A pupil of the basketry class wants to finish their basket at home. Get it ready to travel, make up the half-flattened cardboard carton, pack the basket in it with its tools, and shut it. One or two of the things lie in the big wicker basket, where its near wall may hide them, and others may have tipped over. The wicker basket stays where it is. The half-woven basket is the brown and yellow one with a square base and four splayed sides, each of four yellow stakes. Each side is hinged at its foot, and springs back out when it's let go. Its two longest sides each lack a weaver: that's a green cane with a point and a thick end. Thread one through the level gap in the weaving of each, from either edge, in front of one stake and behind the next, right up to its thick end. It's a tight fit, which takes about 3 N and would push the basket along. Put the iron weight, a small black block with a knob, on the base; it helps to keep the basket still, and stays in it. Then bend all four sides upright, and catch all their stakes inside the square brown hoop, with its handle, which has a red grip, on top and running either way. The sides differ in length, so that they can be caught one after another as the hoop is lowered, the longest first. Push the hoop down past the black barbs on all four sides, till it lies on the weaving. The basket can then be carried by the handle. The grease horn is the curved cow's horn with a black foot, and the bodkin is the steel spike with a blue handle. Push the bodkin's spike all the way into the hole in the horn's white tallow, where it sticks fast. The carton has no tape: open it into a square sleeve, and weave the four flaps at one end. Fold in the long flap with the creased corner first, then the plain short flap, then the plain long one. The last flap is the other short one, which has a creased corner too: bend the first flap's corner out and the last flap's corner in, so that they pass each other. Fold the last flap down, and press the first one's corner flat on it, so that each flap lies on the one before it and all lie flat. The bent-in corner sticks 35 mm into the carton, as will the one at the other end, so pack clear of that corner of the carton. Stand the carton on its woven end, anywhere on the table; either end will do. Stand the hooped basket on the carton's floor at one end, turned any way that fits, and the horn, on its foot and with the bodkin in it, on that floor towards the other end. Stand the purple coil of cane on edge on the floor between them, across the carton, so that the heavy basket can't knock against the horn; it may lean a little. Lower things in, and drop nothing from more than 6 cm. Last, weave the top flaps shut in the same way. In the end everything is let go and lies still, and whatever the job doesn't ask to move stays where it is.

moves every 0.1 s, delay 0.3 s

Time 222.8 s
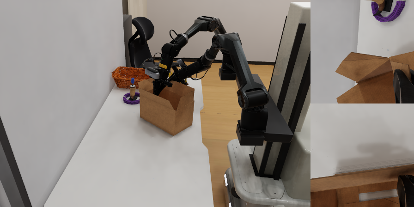C530 R498650520470592473437502577000 L513654568415551511552585505003

R528493494493493496500 L503500502
R541490494490490494500 L501500501
R546489492488488493500
R544489491488488493500
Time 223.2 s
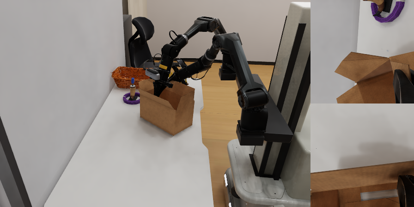C530 R502651520474592471435505575000 L514654568415551512552585504003

R542490490488489493500
R540491491489490493500
R532492492491492495500
R524492493493493497500
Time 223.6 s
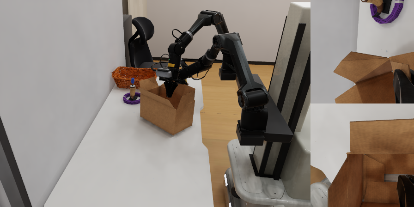C530 R519650519490590458427522565000 L514654568415551512552585504003

R519492491495496500500
R518492489497498501500
R518493485498499502500
R518493483498500502500
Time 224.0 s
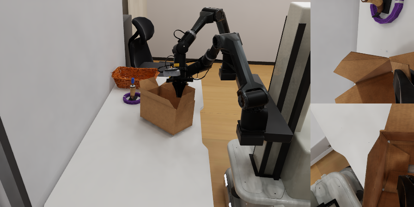C530 R528649518500587451425532558000 L514654568415551512552585504003

R514493483498501502500
R510494484498501502500
R508495484 L500501500495503503498
R509497483 L501501500491505506498
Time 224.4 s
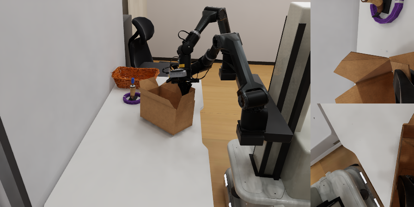C530 R535649514500587450424532556000 L514654568415551512552585504003

R507497486 L501502499488507509498
R504498490 L501502500486508511498
R501498493 L503502500486508511498
R500498495 L503502501486508511498
